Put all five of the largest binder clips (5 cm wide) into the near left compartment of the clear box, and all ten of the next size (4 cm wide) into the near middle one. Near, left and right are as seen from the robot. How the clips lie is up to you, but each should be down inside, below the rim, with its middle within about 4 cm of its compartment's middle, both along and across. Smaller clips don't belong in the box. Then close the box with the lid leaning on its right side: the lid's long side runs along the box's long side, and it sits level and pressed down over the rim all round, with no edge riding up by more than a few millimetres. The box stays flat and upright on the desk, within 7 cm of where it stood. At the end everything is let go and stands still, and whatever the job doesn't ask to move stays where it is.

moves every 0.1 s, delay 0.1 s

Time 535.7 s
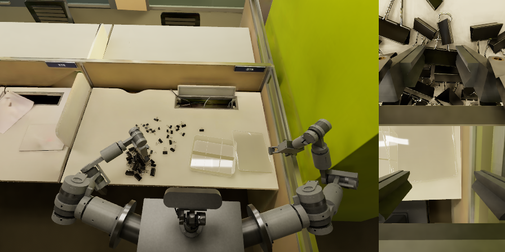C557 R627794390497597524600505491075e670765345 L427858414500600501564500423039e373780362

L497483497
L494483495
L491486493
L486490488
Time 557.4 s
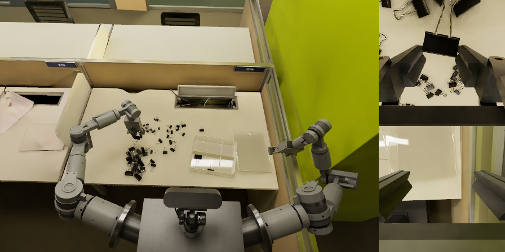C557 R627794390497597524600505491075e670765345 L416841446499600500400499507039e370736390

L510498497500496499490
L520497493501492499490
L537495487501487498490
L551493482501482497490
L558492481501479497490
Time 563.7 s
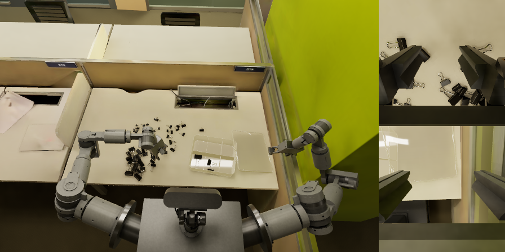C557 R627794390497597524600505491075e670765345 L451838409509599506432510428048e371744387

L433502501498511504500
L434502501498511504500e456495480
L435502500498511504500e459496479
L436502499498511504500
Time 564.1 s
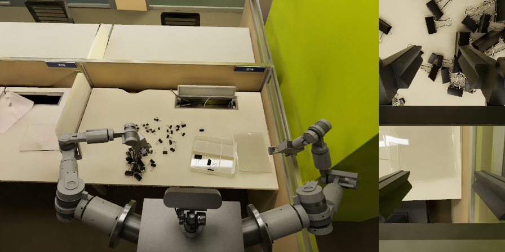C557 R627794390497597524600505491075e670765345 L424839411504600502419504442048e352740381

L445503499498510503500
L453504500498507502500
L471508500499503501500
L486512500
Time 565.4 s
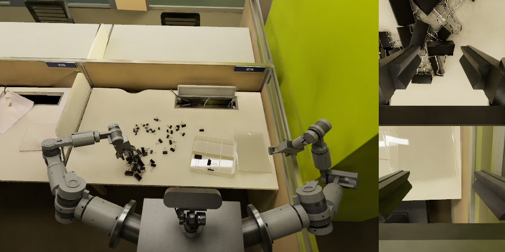C557 R627794390497597524600505491075e670765345 L403849411500600500411500454051e341740374

L500513499
L500507499500500500478
L500502500500500500478
L500500500500500500484
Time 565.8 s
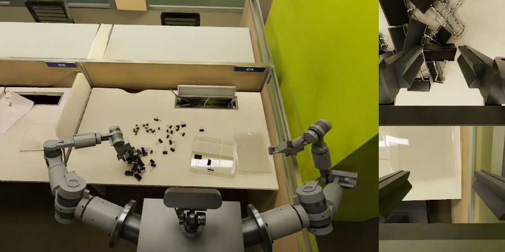C557 R627794390497597524600505491075e670765345 L403852411500600500411500454039e342742374

L501500500500500500491
L500501500500500500491
L500500499500500500491
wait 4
L500492500
L500484500
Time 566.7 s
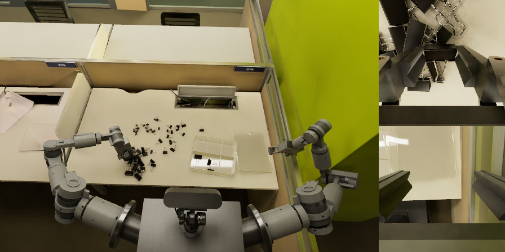C557 R627794390497597524600505491075e670765345 L403852411500600500411500454039e341741374

L500477501
L500471501
L500476501
L500483501
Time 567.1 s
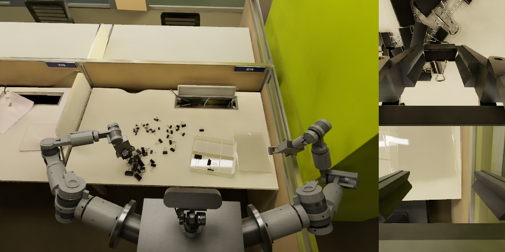C557 R627794390497597524600505491075e670765345 L403841411500600500411500454039e340737374

L500491501
L500497500
L500500500
hold
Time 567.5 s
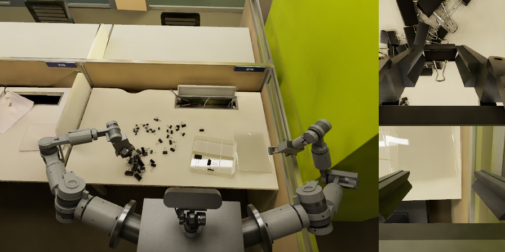C557 R627794390497597524600505491075e670765345 L402839411500600500411500454039e340736375

hold
L510498500500498499490
L520497499501496499490
L536495499501492498490
L551494499501490497490
L558493499501489497490
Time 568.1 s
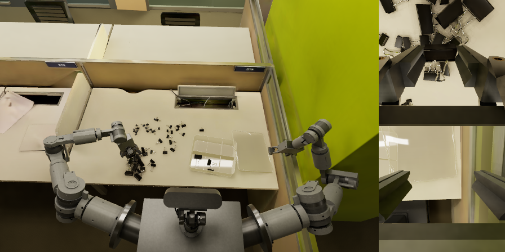C557 R627794390497597524600505491075e670765345 L417837410503600501418502443039e347739378

L561492499502489497490
L562492499502489497490e542518516
L562492499501488497490e545518514
L562494498501488497490
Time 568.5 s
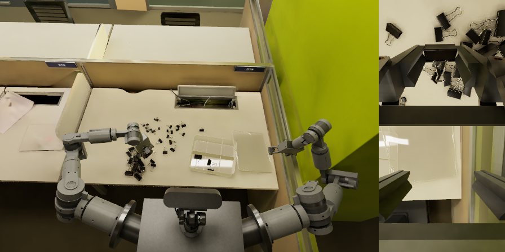C557 R627794390497597524600505491075e670765345 L443834409507600504431507428039e365744385

L564495498502489496490
L564496498502489495490
L562497499501489494490
L562499499501490493490
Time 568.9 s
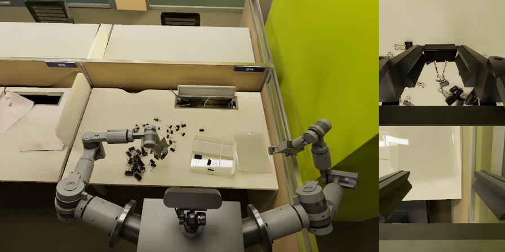C557 R627794390497597524600505491075e670765345 L469832407513599507446513417039e384749388

L562500498502490493490e543516497
L562501498502489493490e544516494
L562501497502489493490
L563500498502490493490
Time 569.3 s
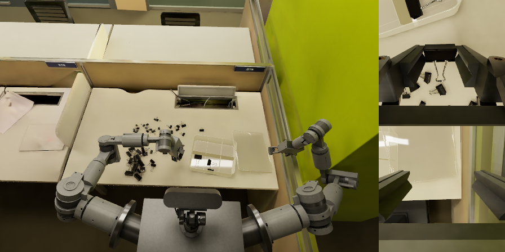C557 R627794390497597524600505491075e670765345 L496832406521597513463520409039e403754385

L563501498501490493490
L555501497501491494490
L546500498501492495490
L534499498501495497490
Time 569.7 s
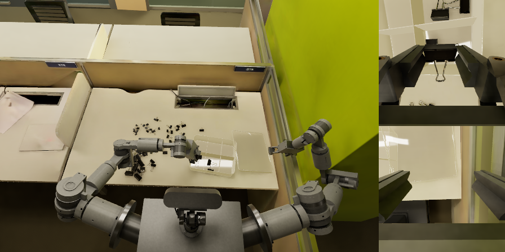C557 R627794390497597524600505491075e670765345 L519832404528594517479524405039e419756381

L522499498501497498490
L511500499
L503500500
hold
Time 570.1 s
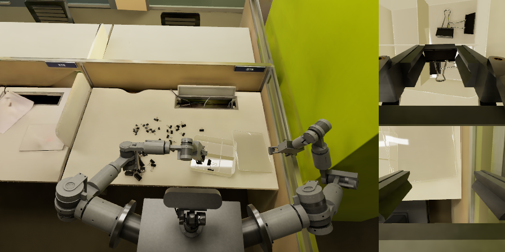C557 R627794390497597524600505491075e670765345 L525832404529594519483525405039e426756379

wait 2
L510501497499499499507
L521501495498497498500
L535500491497494498500
L546499488497493497500
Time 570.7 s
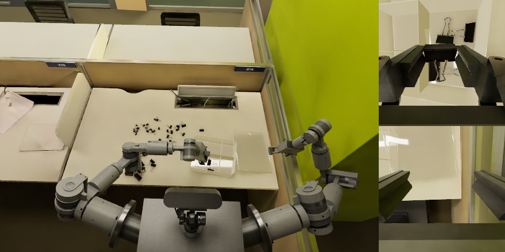C557 R627794390497597524600505491075e670765345 L533833402530594518488523403039e432754377

L539502489498495497500
L529505491498497498500e525489491
L515516495e514494494
L505526498
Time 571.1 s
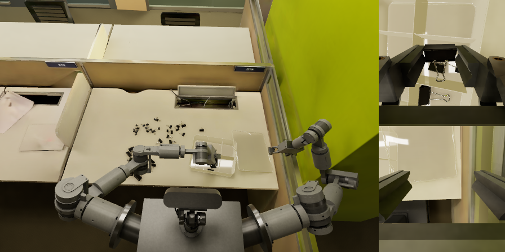C557 R627794390497597524600505491075e670765345 L546835398533593517494520402039e443753371

L502532499
L501533499
L502525499
L505518498e508498495
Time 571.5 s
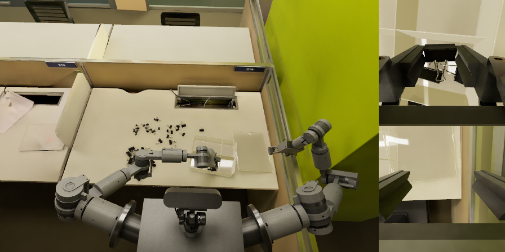C557 R627794390497597524600505491075e670765345 L546849398532593517494520402039e446755367

L504509498500500500514e505495499
L501501499500500500508
L500500500500500500505
hold
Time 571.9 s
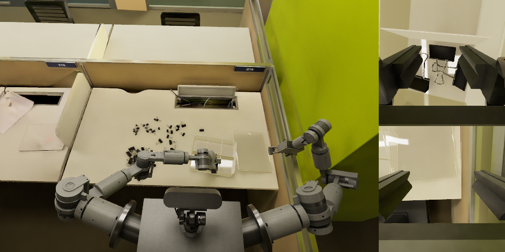C557 R627794390497597524600505491075e670765345 L547851397532593517494520402048e447755366

hold
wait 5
L499490500
L499480500
L497470501
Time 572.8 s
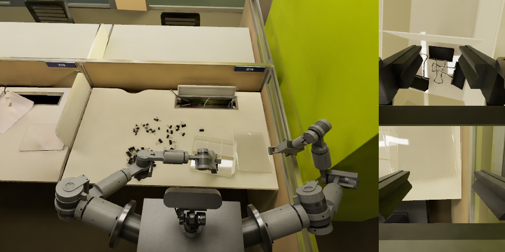C557 R627794390497597524600505491075e670765345 L547847397532593517494520402047e446753369

L495463502
L482473506499494500500e481485521
L471486508498488500500e474492520
L455495510497483500500
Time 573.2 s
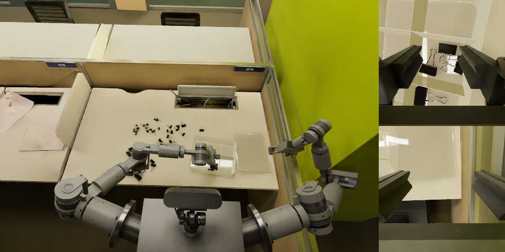C557 R627794390497597524600505491075e670765345 L540835399531594518503518402047e438749376

L442501513495477500500
L438503512495475500500
L437502513495475500500
L437503513494475500500
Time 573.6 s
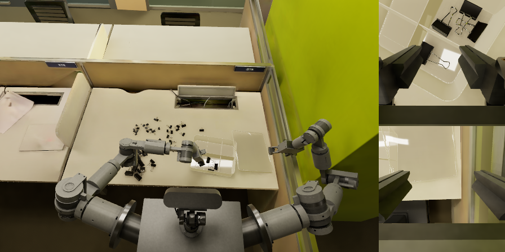C557 R627794390497597524600505491075e670765345 L515836405523595521539510409047e420753382

L437503513495475500500
L437503512495475501500
L438503512494475501500
L436503513494475500500e459513494
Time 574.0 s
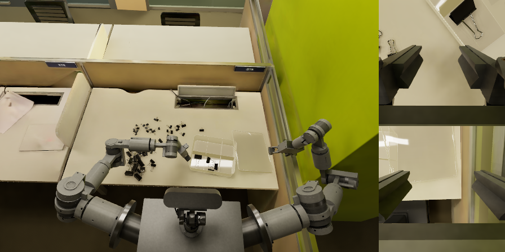C557 R627794390497597524600505491075e670765345 L489837412515597520571504430047e402758383

L437502513495475500500e459514491
L437503511495475500500
L438503511494474500500
L437503511494474500500
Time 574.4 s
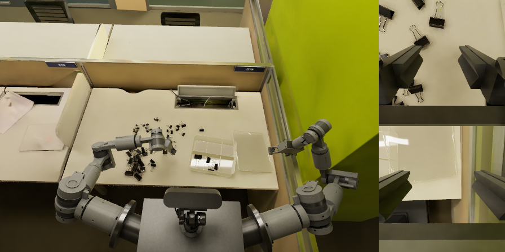C557 R627794390497597524600505491075e670765345 L463837418508598516593499463047e385761381

L438503511495475500500
L437503512495475501500
L438502511494475500500
L438502511494474500500e471502488
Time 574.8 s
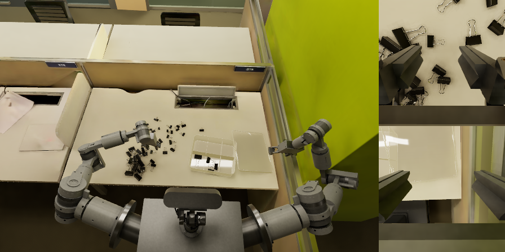C557 R627794390497597524600505491075e670765345 L436838424503599510600497501047e370761378

L438502511494474500500e475502488
L443502510495476500500
L446502509496478500500
L460509507497485500500
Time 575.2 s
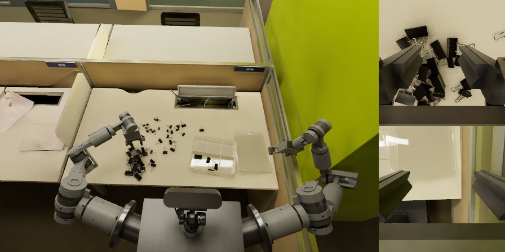C557 R627794390497597524600505491075e670765345 L411839429500600503593499537047e360761375

L474516505498491500500
L488518501499496500500
L496518500
L499510500
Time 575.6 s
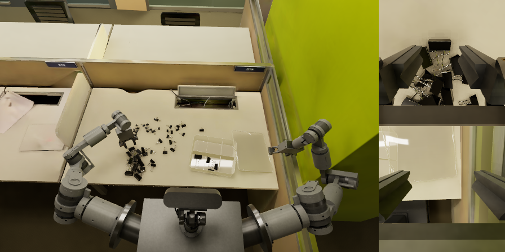C557 R627794390497597524600505491075e670765345 L404846431501600501589499545047e357761373

L500502499
hold
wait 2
L499504501499505500506
L498507501499511500506
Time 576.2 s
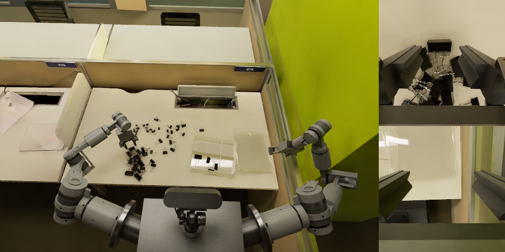C557 R627794390497597524600505491075e670765345 L404848431500600500591500542048e357762372

L498510501500515500508
L498511502500517500505
L499515501500509500500
L500519501
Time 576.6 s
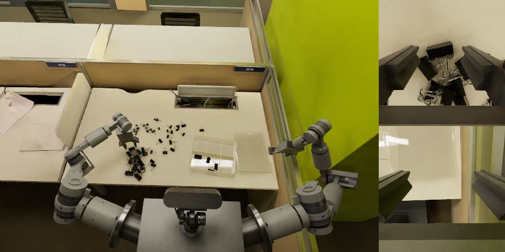C557 R627794390497597524600505491075e670765345 L403852432500600500597500523054e358762372

L500518499
L500515499
L500508500500501500475
L500502500500501500475
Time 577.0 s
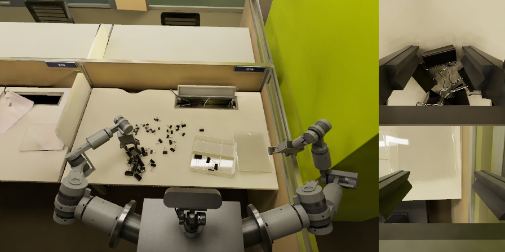C557 R627794390497597524600505491075e670765345 L403859431500600500597500523047e359764372

L500500500500500500482
L500500500500500500489
L500500500500500500489
L501500500500500500489
L498496505
L494492510
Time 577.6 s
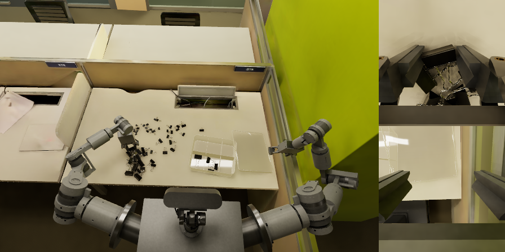C557 R627794390497597524600505491075e670765345 L403858432500600500598500522041e359763372

L495485509
L497479506
L498470503
L499463501
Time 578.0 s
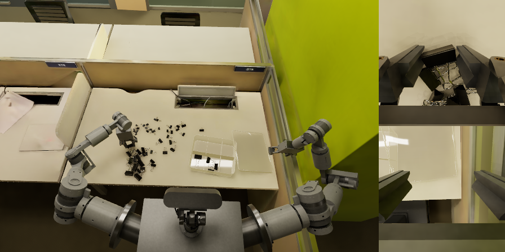C557 R627794390497597524600505491075e670765345 L401850435500600500598500522041e358760374

L500472501
L500482501
L500490501
hold
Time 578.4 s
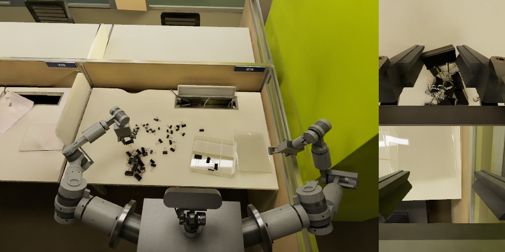C557 R627794390497597524600505491075e670765345 L401841435500600500598500522041e357757375

hold
hold
L510499496
L520497493501502500490
L538495487503504499490
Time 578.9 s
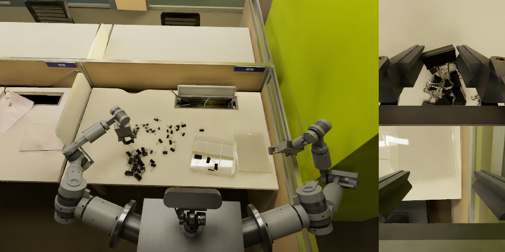C557 R627794390497597524600505491075e670765345 L406839434501600501598499521041e359758376

L552493482503505499490
L557493479503506500490
L560493478504506499490
L562491479504506499490
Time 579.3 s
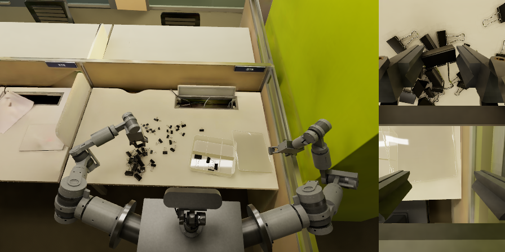C557 R627794390497597524600505491075e670765345 L429836424502600506599497514041e368761377

L561491479504506499490
L562492479504507499490e542514502
L562493479504506499490e546513501
L562494478505506499490
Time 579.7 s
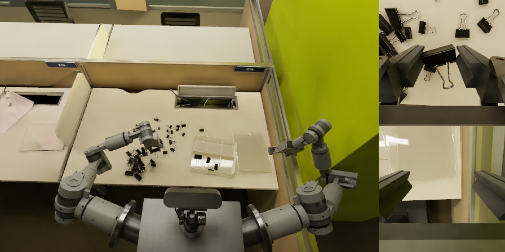C557 R627794390497597524600505491075e670765345 L455833414505599512600495506041e384766378

L563496478506506499490
L562498478507506499490
L563499478508506499490
L563500478508505499490
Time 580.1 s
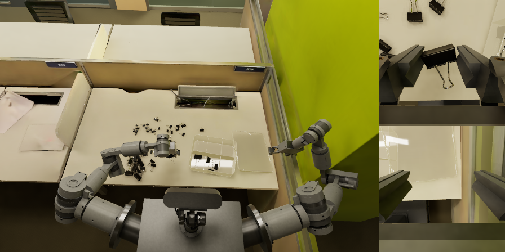C557 R627794390497597524600505491075e670765345 L481832403507597522600493496041e404768376

L562499479508505499490
L563500478508506499490
L562500478508506500490
L563499478508506499490
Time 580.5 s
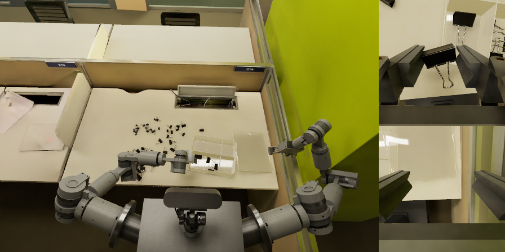C557 R627794390497597524600505491075e670765345 L507832393510594532599493488041e426768369

L564499477508506499490
L556500480507505499490
L551500481506504499490
L536499487505503500490e530477496
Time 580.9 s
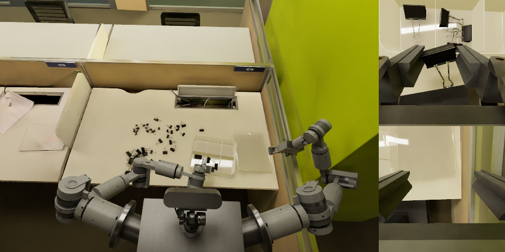C557 R627794390497597524600505491075e670765345 L531832384514590541598493481040e444763362

L522499492503502500490e520465511
L510499498
L503498501
hold
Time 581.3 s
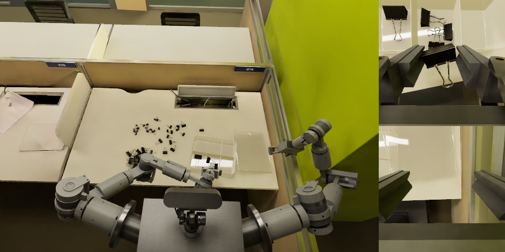C557 R627794390497597524600505491075e670765345 L537832381516589544597493478040e450755364

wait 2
L501500509501506500507
L503499519503512500500
L505498534505519501500
L507497545506524501500e473484529
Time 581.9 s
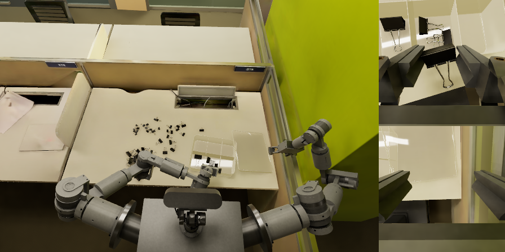C557 R627794390497597524600505491075e670765345 L539832389524587543591495460041e446753368

L507497544505523500500e474483527
L505497542504521500500
L503506527503513500500
L502514514501505500500
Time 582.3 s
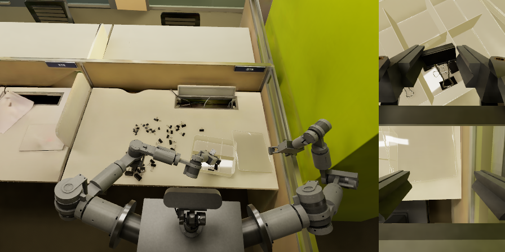C557 R627794390497597524600505491075e670765345 L542831407536584541576500435041e438749377

L501524504
L500529501
L500530500
L500530499
